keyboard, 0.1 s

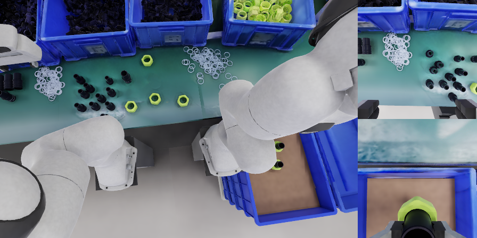R 471 785 162, 1 100 1, 99 -1 12, 28. L -501 561 301, 0 100 0, 99 0 15, 78. Camera 865, 0 97 23, 100 0 0

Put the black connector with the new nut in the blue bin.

R> d1 f12 w1 x11
